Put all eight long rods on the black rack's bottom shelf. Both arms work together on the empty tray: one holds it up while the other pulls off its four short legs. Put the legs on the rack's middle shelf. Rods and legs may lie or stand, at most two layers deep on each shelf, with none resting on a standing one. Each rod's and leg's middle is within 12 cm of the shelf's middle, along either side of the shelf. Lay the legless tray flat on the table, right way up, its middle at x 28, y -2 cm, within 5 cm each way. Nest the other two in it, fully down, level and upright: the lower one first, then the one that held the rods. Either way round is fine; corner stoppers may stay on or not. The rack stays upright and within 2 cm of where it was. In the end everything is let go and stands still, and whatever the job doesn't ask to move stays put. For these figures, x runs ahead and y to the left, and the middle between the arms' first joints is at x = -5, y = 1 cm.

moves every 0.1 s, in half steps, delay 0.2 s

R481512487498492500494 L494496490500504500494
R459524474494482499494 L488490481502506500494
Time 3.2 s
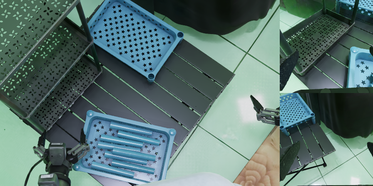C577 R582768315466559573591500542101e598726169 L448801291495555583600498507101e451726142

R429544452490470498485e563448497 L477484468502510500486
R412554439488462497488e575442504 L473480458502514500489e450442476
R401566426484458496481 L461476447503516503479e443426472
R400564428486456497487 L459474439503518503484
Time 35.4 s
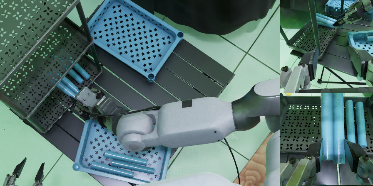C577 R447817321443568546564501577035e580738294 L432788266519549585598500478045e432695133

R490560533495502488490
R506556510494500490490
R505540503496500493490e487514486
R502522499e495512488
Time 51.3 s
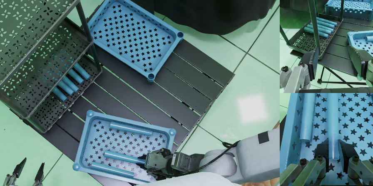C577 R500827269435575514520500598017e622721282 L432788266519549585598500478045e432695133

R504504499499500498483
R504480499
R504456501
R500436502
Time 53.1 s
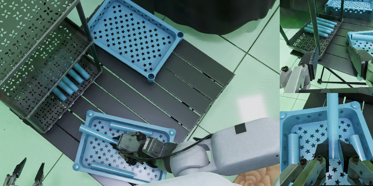C577 R475814287436571530541499591017e608731286 L432788266519549585598500478045e432695133

R392506579504528507490
R394506579504528507490
R397510578501524504490
R403516577498520500490
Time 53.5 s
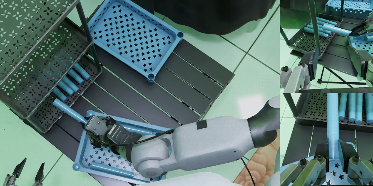C577 R453814301439566544557499582017e587742287 L432788266519549585598500478045e432695133

R420534567492512490490
R436550559489506485490
R467558541491504485490
R490560522493502488490
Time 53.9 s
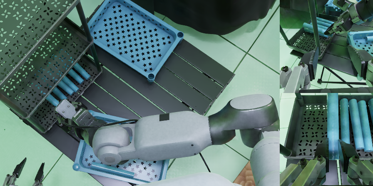C577 R435820312445571544564501577017e569746286 L432788266519549585598500478045e432695133

R502552507494500492490
R501536502497500495490
R500520500
R499510496
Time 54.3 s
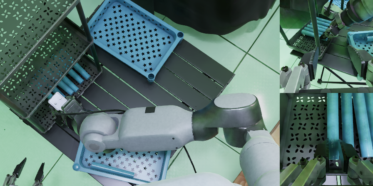C577 R434829316450576542564500576017e561747287 L432788266519549585598500478045e432695133

R501508496
R503506497
R503506497
R503506497
R503506497
R503506497
R503506497
R503506497
R503506497
R503506497
R503504497
R503504497
R503504497
R503504497
R503504497
R502504499
R502504499
R503504497
R503504497499500498514
R503502497499500498512
R508482492500500500510
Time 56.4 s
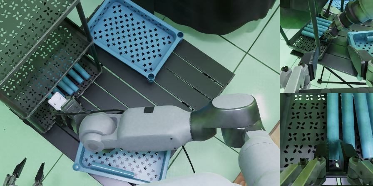C577 R434829315450576542564500576018e561747286 L432788266519549585598500478045e432695133

R509452496
R523418483
R535394474503496503500
R564406464508486502500
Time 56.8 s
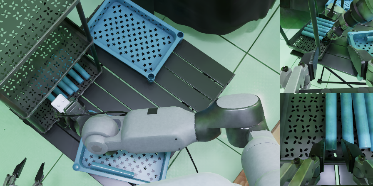C577 R439825312452577542565499576028e567746287 L432788266519549585598500478045e432695133

R588428460510480500500
R611458459513478499500e614442532
R607464458513476499500e610432531
R611472459513474497500
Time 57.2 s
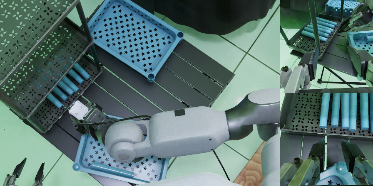C577 R461813304448576540554492584028e589738290 L432788266519549585598500478045e432695133

R609474459513476499500
R613478458513476499500
R614478456513476497500
R611478459513478497500
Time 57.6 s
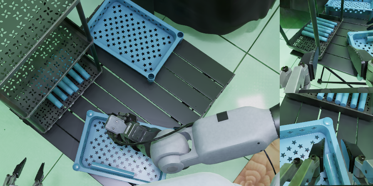C577 R485811295444574538538483591028e611724290 L432788266519549585598500478045e432695133

R605478460511478498500
R591482467509480498500
R578484476509484498500
R553484484508488500500
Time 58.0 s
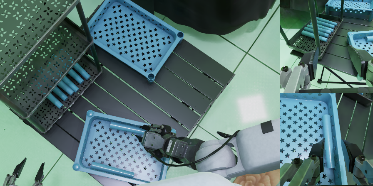C577 R507809288441573534524475594028e627710284 L432788266519549585598500478045e432695133

R538488489506492499500
R511486497
R497488503
R488486507
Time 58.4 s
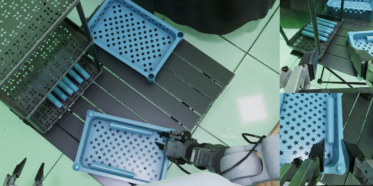C577 R515809285441573533519473594028e634704281 L432788266519549585598500478045e432695133

R490488508
R490488508
R490488508
R490488508
R490488508
R492490506
R495494505
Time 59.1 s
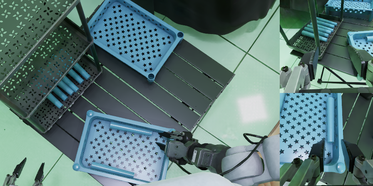C577 R514808285440573533519472594028e634703280 L432788266519549585598500478045e432695133

R498496501
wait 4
R482522506506500499500
R467544508513500499500
R455566506514498495500
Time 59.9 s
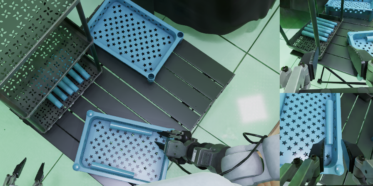C577 R511810287439571536519469593028e630708282 L432788266519549585598500478045e432695133

R457576508514500495500
R459564515509500498500
R469556517
R478538521
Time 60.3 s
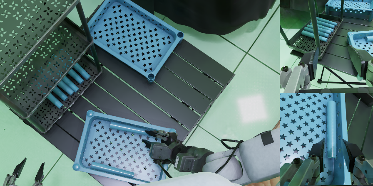C577 R503820288440569541518462591028e621718286 L432788266519549585598500478045e432695133

R484528515
R494520507
R498516501
R499512494487500501500
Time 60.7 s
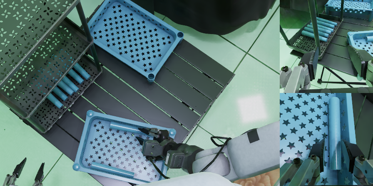C577 R499826291440569541518461590028e617722288 L432788266519549585598500478045e432695133

R498510489472500504500
R500502498468502506500
R498500500466500506500
R501500504481500504472
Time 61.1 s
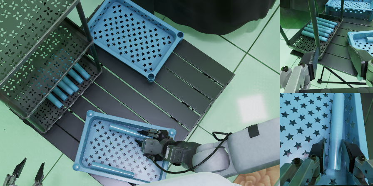C577 R499828288438574526519481596028e617720289 L432788266519549585598500478045e432695133

R501498515498502501472
R501502502500500500482
R502504499500500500482
R502504500500500500482
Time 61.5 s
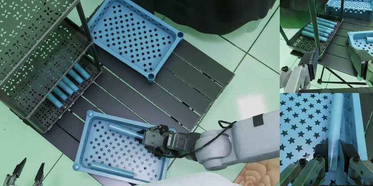C577 R499827289437574523519486597019e619717289 L432788266519549585598500478045e432695133

R503480497
R502456492
R496436491
R492432490
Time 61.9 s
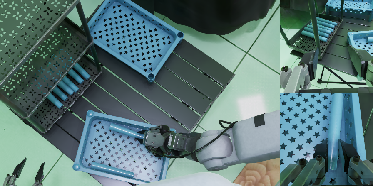C577 R499824288438575523519486597019e620716289 L432788266519549585598500478045e432695133

R493456494
R495482497
hold
hold
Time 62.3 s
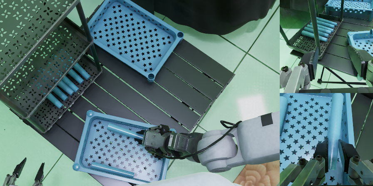C577 R498815287437574523519486597019e622713289 L432788266519549585598500478045e432695133

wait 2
R469500511497508503490
R438500520494514507490
R394498530490520514490
R377502540488526516490
R363500545487528518490
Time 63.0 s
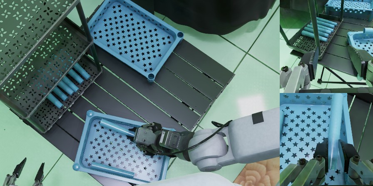C577 R487815290436572526529492595019e615719291 L432788266519549585598500478045e432695133

R365502545487530518490
R367504546487530518490
R367506546488528516490
R368508550487526511490
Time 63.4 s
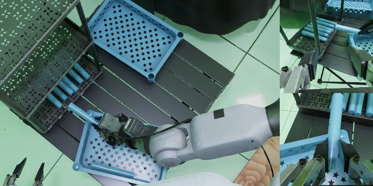C577 R456814300433566533550507586019e592735292 L432788266519549585598500478045e432695133

R370510553487526509490
R392526556486516499490e390532488
R415544553484506488490
R454558544489504485490
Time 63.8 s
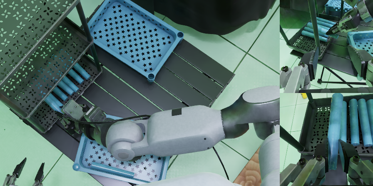C577 R434816306434567535559517579018e574743290 L432788266519549585598500478045e432695133

R479564526493500488490
R499562506494500490490
R503544505498500493490
R500522498
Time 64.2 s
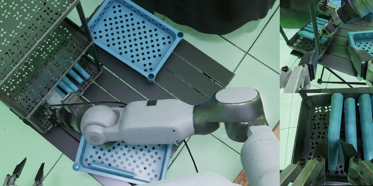C577 R427827312441574531561517577018e561744289 L432788266519549585598500478045e432695133

R501512496
R501506496
R501506496
R501506496
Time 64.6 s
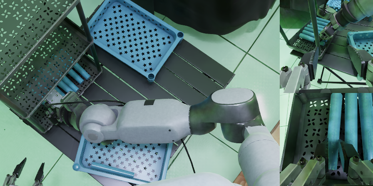C577 R427829313441575531561516577018e560744289 L432788266519549585598500478045e432695133

R501506496
R501506496
R501506496
R501506496
R501504496
R501502496
R501502496
R501502496
R501502496
R501502496
R501502496
R501502496
R501502496
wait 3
R502500499500500500514
R502500499500500500511
R511478497500500500509
R514450501
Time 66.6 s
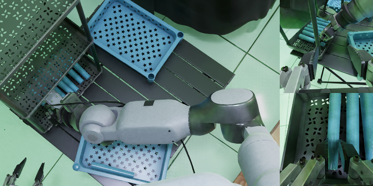C577 R428830311441575530561517578026e561744289 L432788266519549585598500478045e432695133

R531416489
R545392478501496504500
R567410453499488506500
R582430442498484508500
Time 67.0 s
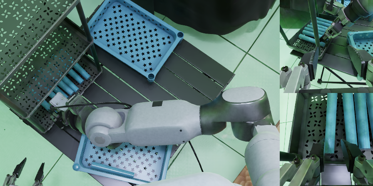C577 R436820307443577529561516578028e571743290 L432788266519549585598500478045e432695133

R600460430496480507500
R600470426496480507500
R602476426497480505500
R600478426497480505500
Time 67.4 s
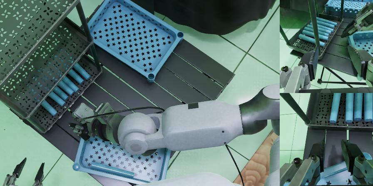C577 R459812291437575517548521585028e596735290 L432788266519549585598500478045e432695133

R602478426497480505500
R604478429497480505500
R601480432497480505500
R599482433497482505500
